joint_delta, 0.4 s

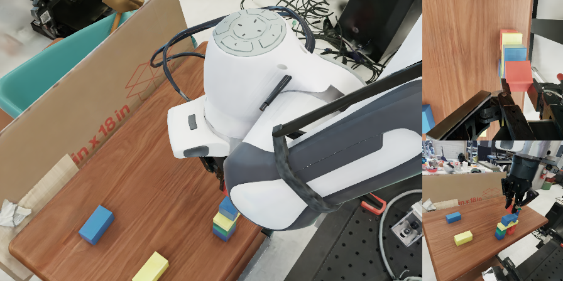R joints 9 8 -3 -143 1 152 -87, 465 55 146, 0 1 -100, -100 -6 0, 28. Camera 291 331 836, 32 -40 -86, -78 -62 0

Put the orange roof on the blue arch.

R501494499494493501505472
